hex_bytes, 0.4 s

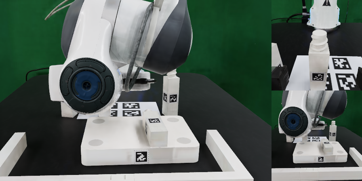R -71 156 612, -4 23 97, 100 -1 4, 66. Camera 261, 0 28 96, 100 -1 0

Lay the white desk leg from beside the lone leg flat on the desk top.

7E97F57FD8008107E22A7
